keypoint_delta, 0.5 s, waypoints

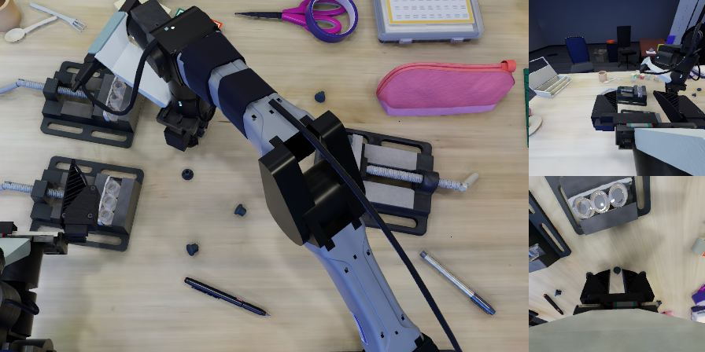R -56 844 379, 1 100 0, 42 0 91, 32. L -249 677 249, -1 5 100, 100 5 1, 97. Camera 859, 7 94 34, 100 -7 0

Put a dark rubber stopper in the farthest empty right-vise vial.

R499501501496501498500500506 L500500500500499500500499500
